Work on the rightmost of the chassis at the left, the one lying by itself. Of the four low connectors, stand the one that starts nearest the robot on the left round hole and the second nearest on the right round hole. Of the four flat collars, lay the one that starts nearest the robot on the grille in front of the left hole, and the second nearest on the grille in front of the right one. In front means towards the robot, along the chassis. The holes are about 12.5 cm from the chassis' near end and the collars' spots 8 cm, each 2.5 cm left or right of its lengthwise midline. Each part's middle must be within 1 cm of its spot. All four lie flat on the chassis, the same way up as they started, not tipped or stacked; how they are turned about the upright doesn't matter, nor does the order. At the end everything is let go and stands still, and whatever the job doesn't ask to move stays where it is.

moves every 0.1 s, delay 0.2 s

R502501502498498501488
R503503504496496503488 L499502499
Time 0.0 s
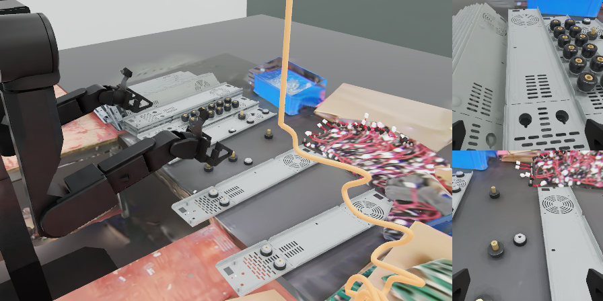C530 R493641501574536557562500421099e405640419 L421644592572537558563499422099e320640526

R512505508491491505480
R520505512488488506487
R527507517483484507480
R526513521480480510487
R530515521479480510481
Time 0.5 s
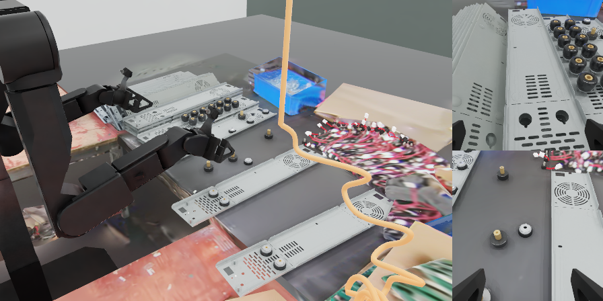C530 R496645504559552561573497432069e417637419 L421644592572537558563499422099e320640526

R531518518479481511488
R529521519479482511494
R528524517479483511500
R523524514483487510500
R520524509486491508500
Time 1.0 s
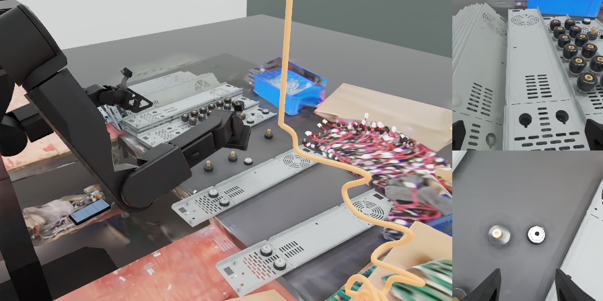C530 R508651515523581554594496466046e449625427 L421644592572537558563499422099e320640526

R509527506492496505500
R503527507496500502500
R498523507497500501500
R494520510
R496508509
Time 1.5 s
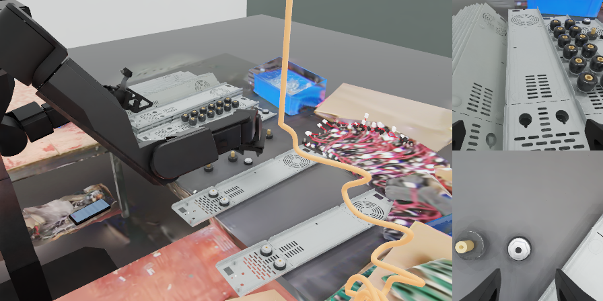C530 R516661519511589544597500476046e462615437 L421644592572537558563499422099e320640526

R498500507
R499498506
R498498506
R498498506
R498499505
R499500504
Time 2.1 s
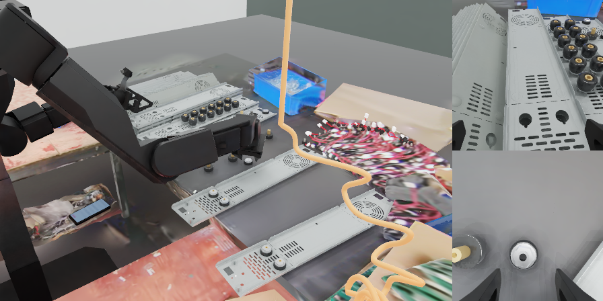C530 R515665520510590543597501476046e462615439 L421644592572537558563499422099e320640526

R499501501
hold
hold
R499504503
R499508505
R499511506
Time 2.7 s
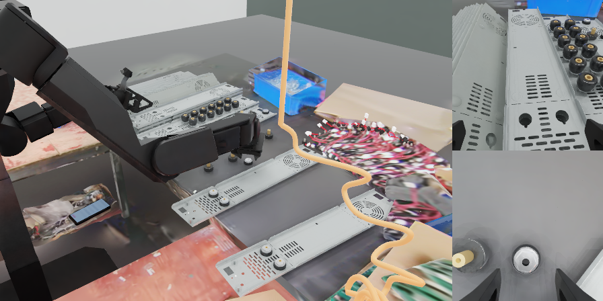C530 R515665521510590543597500477046e463614440 L421644592572537558563499422099e320640526

R501512506
R502509505
R501506503
R501504502
R501503500
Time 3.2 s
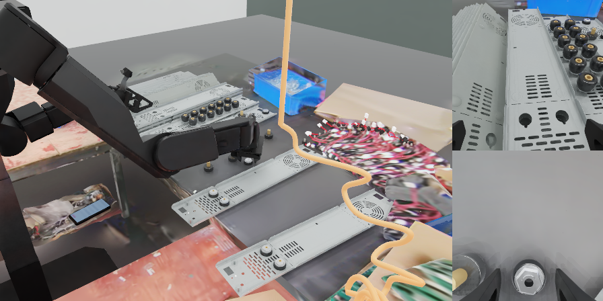C530 R515669524510590543597500477046e463614443 L421644592572537558563499422099e320640526

hold
hold
hold
hold
R500500499500500500460
R500500499500500500460
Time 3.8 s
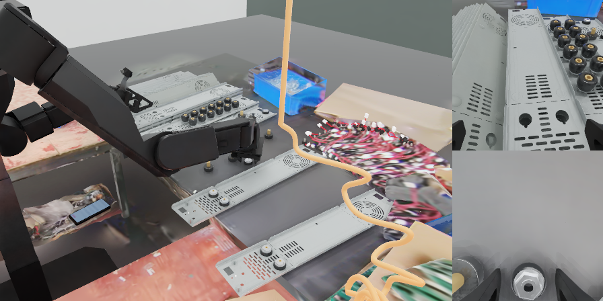C530 R515670525510590543597500477046e463613444 L421644592572537558563499422099e320640526

R500500499500500500470
R500500499500500500473
R500500499500500500473
R500500499500500500473
R500494499
R500487499
R495472502502497500490
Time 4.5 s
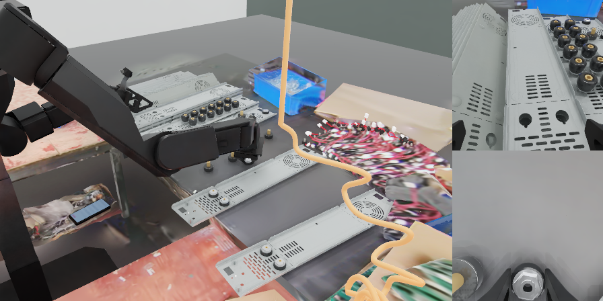C530 R515670524510590542597500477028e463613444 L421644592572537558563499422099e320640526

R490461504502494499490
R476464509503486498490
R460476510503479499490
R452491508501477499490
R447499509500476499490
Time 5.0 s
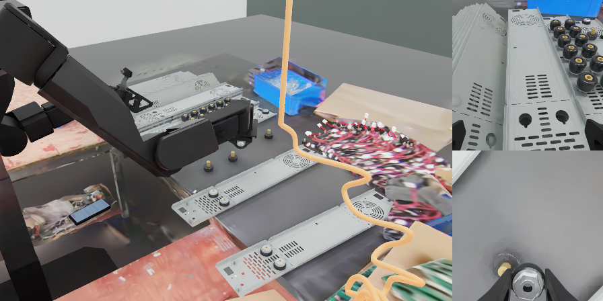C530 R507656529502590544600501493028e463614444 L421644592572537558563499422099e320640526

R445502511500476500490
R444503514501475500490
R441505517501475501490
R441507516500476501490
R443509516500477501490e499498516
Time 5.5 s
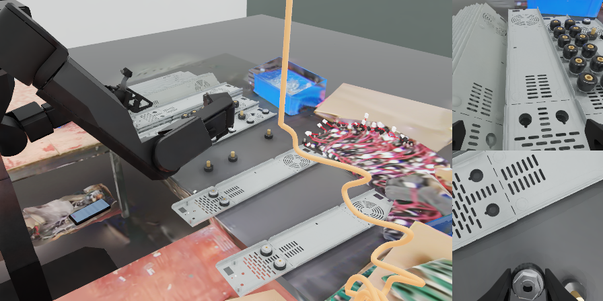C530 R482654534485590541593499536028e461615445 L421644592572537558563499422099e320640526

R445510517500478501490e499497519
R458511513499482499490
R470507517501488500490
R482509514501495500490
R490512510
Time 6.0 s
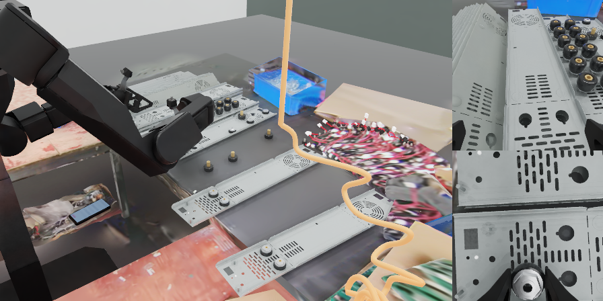C530 R457660541470590532574500567028e459616453 L421644592572537558563499422099e320640526

R491511507
R491511505
R493507503e500498504
R496504501e502498502
R499503498
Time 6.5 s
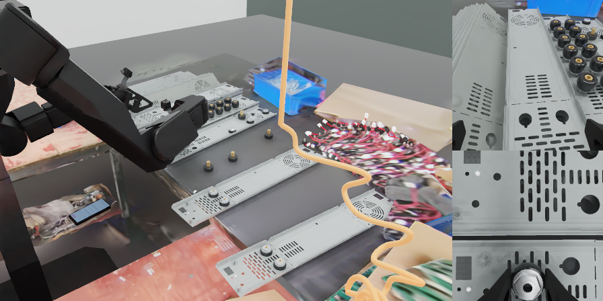C530 R453664546470590533572499569028e457617458 L421644592572537558563499422099e320640526

R503501498
R503500499
R503500499
R502500499
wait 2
R501501501
R500503501
R501504501
R501505500
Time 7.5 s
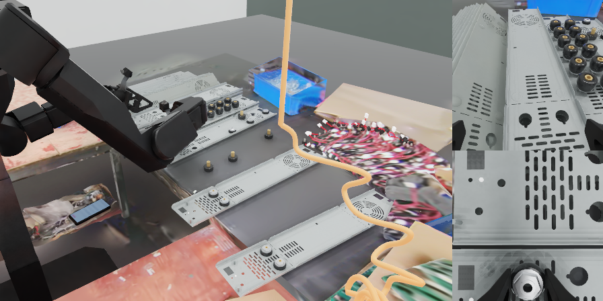C530 R451665547469589532572500569028e457616459 L421644592572537558563499422099e320640526

R501504500
R500502500
R499501500499500500514
R499501500499499500514
R498500501500499500513
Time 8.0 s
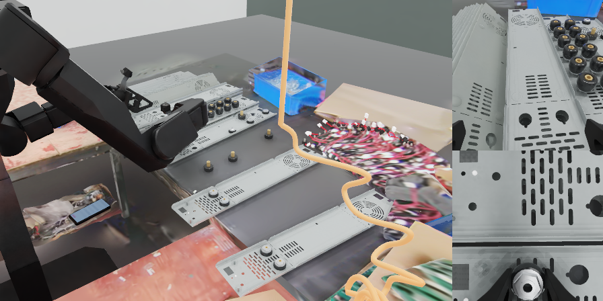C530 R452667546469590532573500569028e457616459 L421644592572537558563499422099e320640526

R499499501
R498492501
R498486501
R508480507503508500500
R518477512505516500500
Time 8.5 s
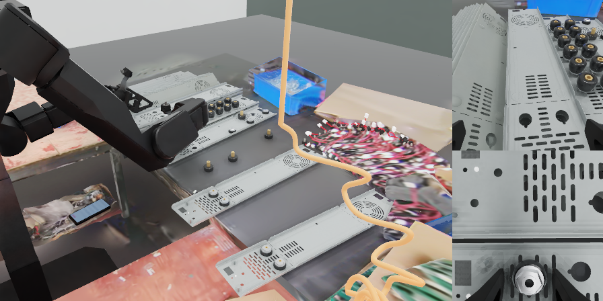C530 R452666546469590530572502569040e457616459 L421644592572537558563499422099e320640526

R528479513507523501500
R533483514507528501500
R534490512506529501496
R530495511506529502500
R528494515506529503500
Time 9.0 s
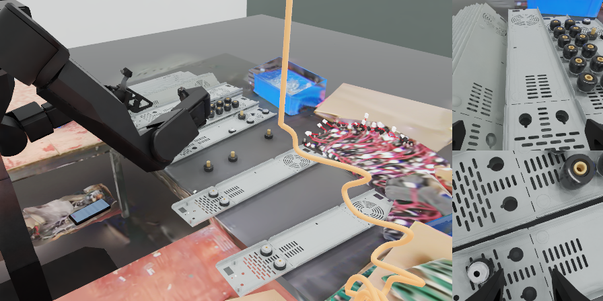C530 R467656553486588546593496537040e456617458 L421644592572537558563499422099e320640526

R527492518507528503500
R530494518507529502500
R531499515506529503500
R530504515505528504500
R532506515504527503500
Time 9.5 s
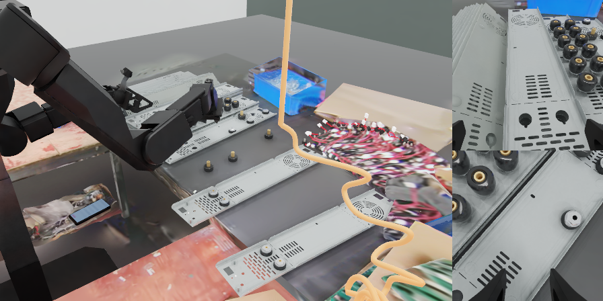C530 R485651562515582556598494482037e451620462 L421644592572537558563499422099e320640526

R526507515503521503500
R523506516503516502500
R516513512501509502500e509484516
R507522508499502503500e511485511
R506522503497499500500
